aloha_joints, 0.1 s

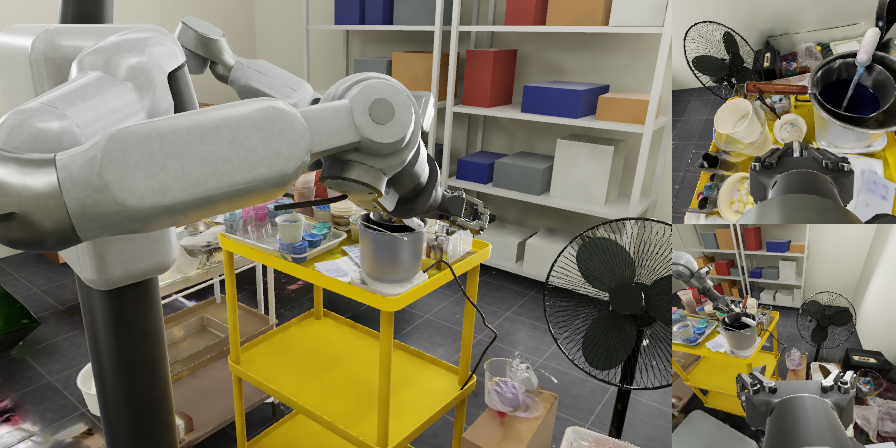R joints 42 -55 -64 124 54 -32 -52, 297 -447 274, 76 31 -57, 40 -92 3, 89. L joints 147 68 -90 -73 -69 21 25, 600 -46 89, 23 -55 -80, -97 -21 -13, 11. Camera -266 -900 536, 60 73 -34, 77 -63 0
[2.567, 1.186, -1.568, -1.275, -1.200, 0.365, 0.428, 0.12, 0.739, -0.954, -1.125, 2.171, 0.948, -0.558, -0.912, 1.00]

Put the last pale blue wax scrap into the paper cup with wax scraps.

[2.501, 1.185, -1.541, -1.314, -1.175, 0.414, 0.471, 0.13, 0.739, -0.954, -1.125, 2.171, 0.948, -0.558, -0.912, 1.00]
